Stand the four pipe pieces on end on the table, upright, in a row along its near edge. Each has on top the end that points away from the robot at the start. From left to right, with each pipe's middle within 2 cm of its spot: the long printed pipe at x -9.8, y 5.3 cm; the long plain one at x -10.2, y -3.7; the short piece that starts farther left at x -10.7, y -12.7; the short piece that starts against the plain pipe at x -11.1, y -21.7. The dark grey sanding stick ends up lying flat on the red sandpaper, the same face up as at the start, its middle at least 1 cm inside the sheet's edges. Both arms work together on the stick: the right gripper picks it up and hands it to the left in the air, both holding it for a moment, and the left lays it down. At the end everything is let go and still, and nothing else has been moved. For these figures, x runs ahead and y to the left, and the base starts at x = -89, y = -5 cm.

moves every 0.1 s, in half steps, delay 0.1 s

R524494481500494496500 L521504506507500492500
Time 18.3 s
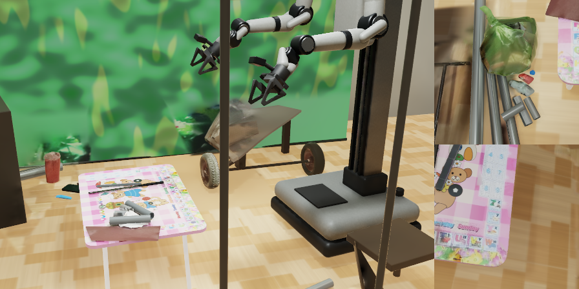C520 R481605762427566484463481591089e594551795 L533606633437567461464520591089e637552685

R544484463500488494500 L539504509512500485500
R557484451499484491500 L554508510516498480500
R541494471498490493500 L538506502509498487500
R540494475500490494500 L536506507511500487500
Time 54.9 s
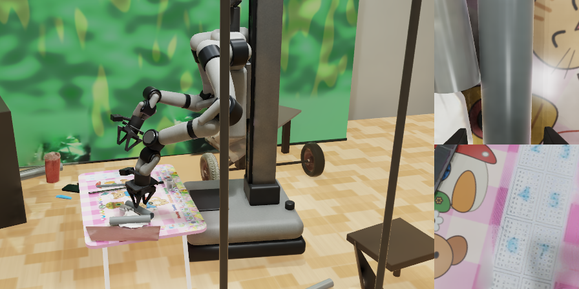C520 R404683742451582471449500586089e497643792 L433708654488599512570500571036e510613636

L499518506
L497516506
L497518506
L497516508
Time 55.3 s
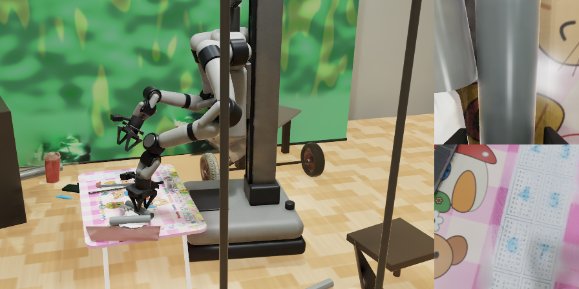C520 R404683742451582471449500586089e497643792 L434711653489599510569500572036e509614638

L497516512
L494510513
L495506511504504502464
L493504511504504502464
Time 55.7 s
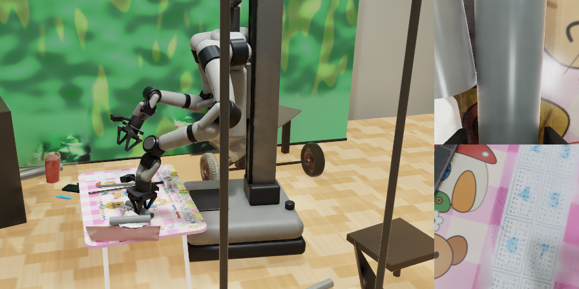C520 R404683742451582471449500586089e497643792 L434713653489599510569500572031e509615638

L495504511504502502475
L497504512504502502475
L497502512504502502475
L497502510
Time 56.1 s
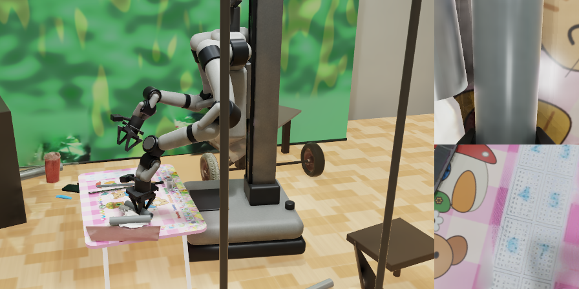C520 R404683742451582471449500586089e497643792 L434713653489599510569500572026e509615638

L499502506
L500502504
L500502504
L500504502
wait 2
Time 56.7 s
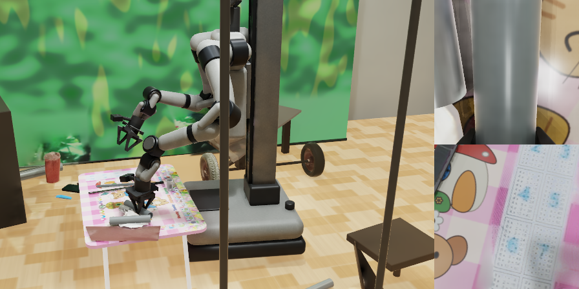C520 R404683742451582471449500586089e497643792 L433713654488599511570500571026e509615638

hold
hold
L500464500505496509490
L500424502508494519490
L496422500507492525490
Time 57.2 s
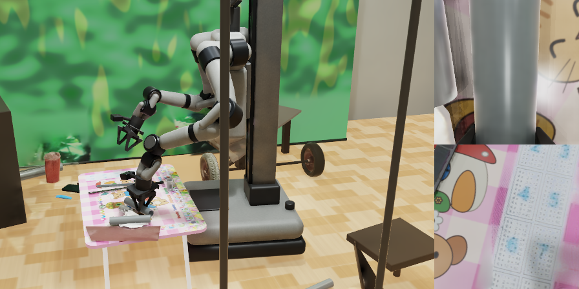C520 R404683742451582471449500586089e497643792 L434707656482597517568500573026e513614636

L494440495507490527490
L499470510511488529490
L501488522513488530490
L497492524513488530490
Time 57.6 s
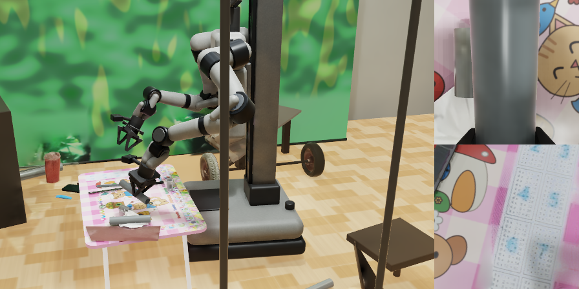C520 R404683742451582471449500586089e497643792 L430697657462590520561508579026e521609632

L493488523513488532490
L493484523514488534490
L503488528515488532490
L513490532515486532490
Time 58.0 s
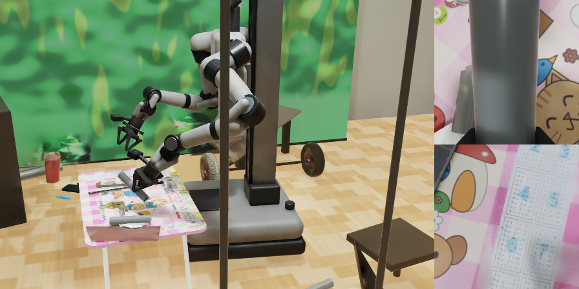C520 R404683742451582471449500586089e497643792 L428694662440576524551514585026e529612634

L515490532515486532490
L520490533515486532490
L524488535512488534490
L530488536512488536490
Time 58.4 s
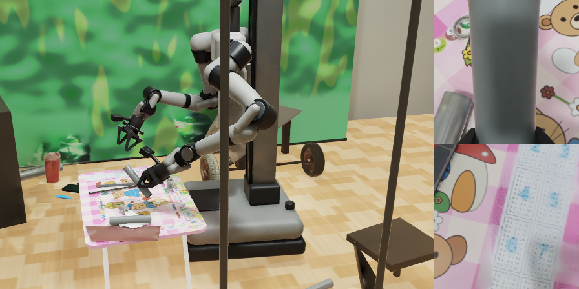C520 R404683742451582471449500586089e497643792 L432692668422558524538514591026e539617638

L534490536514486534490
L538492537514486534490
L542496537513486532490
L542496535513486532490
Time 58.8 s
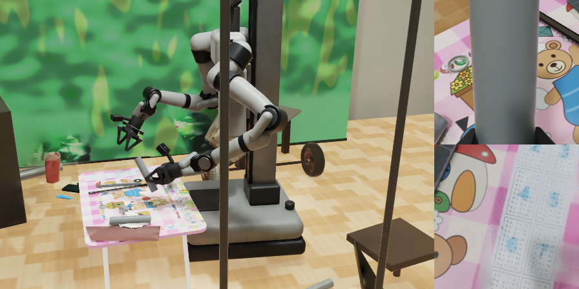C520 R404683742451582471449500586089e497643792 L440689676407531520525513596026e550625650

L538494535514486534490
L541502529514486534490e534546586
L541510525513486532490e526544591
L542522517511488527490
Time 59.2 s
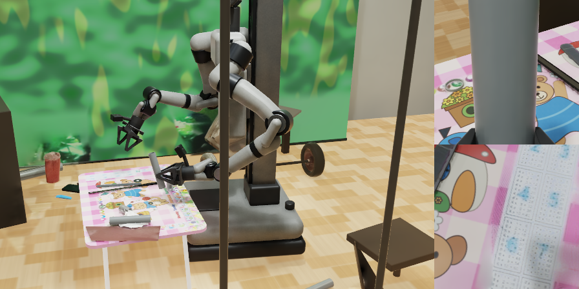C520 R404683742451582471449500586089e497643792 L447688681401509512513508599026e556631662

L537524512509492523490
L525522507506494517490
L512512503504496515490e485526543
L507510505503498512490e484524538
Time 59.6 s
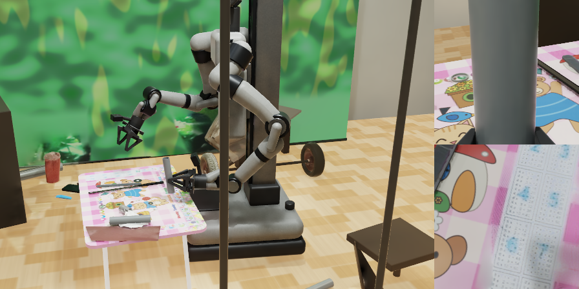C520 R404683742451582471449500586089e497643792 L457694684400493505505502600026e556637675

L508512501501498510490
L504510498499500508490
L498504500499500508490
L500504502501500508490
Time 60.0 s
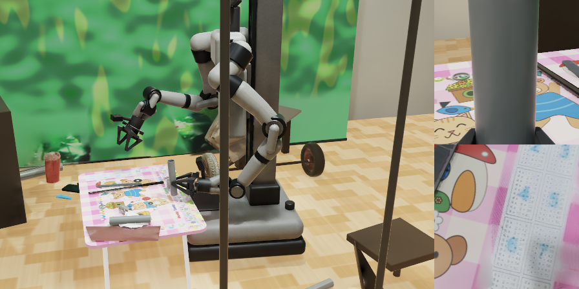C520 R404683742451582471449500586089e497643792 L460696683401489502502500600026e554640680

L504506502501500508490
L502508502501500508490
L496502504
L492498503
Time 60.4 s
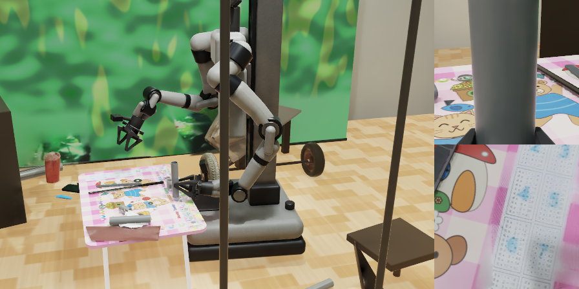C520 R404683742451582471449500586089e497643792 L462698683401485501501499600026e551642682

L492496501
L492496501
L492496501
L492496501
L494498501
